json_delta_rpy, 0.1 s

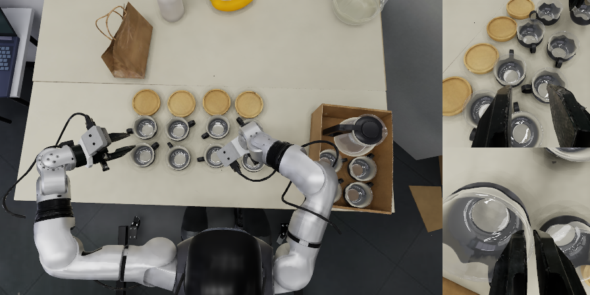R 288 -60 77, -2 -2 -100, 83 56 -3, 4. L 274 248 212, 41 -72 -56, -87 -49 1, 26. Camera 142 1 896, 18 2 -98, 3 -100 -1

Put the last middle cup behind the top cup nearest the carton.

{"right": {"position": {"x": 0.6, "y": 0.5, "z": -2.3}, "grip": 0.00}, "left": {"grip": 0.33}}
